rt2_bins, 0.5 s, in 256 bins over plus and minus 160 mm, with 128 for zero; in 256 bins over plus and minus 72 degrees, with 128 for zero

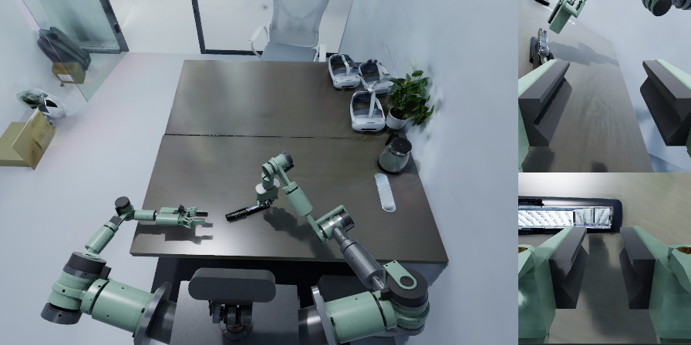R 508 -70 64, 13 -1 -99, 41 -91 7, 21. L 405 205 97, 0 -100 -1, -86 -1 51, 46. Camera -124 -50 1249, 56 2 -83, 4 -100 1

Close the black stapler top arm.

0 109 113 146 128 128 128 181 128 128 128 128 128 128 98
